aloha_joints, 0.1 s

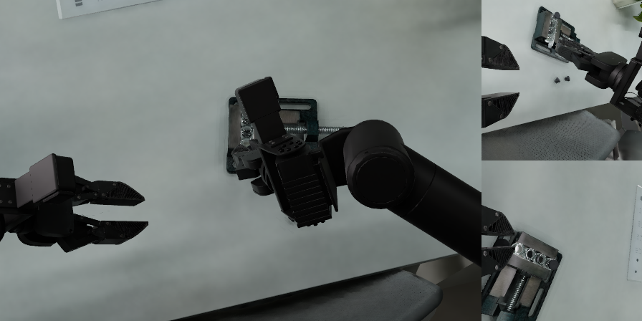R joints -37 -24 46 -98 -95 51 -67, 501 -31 102, 51 15 -85, 21 -98 -4, 15. L joints -36 61 -42 -107 26 22 -66, 414 153 197, -2 -74 -67, -100 3 0, 31. Camera 158 66 1095, 31 -7 -95, -22 -97 0
[-0.628, 1.070, -0.737, -1.875, 0.447, 0.379, -1.146, 0.29, -0.644, -0.411, 0.802, -1.717, -1.662, 0.898, -1.167, 0.14]

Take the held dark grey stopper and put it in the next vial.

[-0.627, 1.070, -0.737, -1.875, 0.447, 0.378, -1.146, 0.29, -0.657, -0.352, 0.799, -1.655, -1.676, 0.866, -1.244, 0.00]
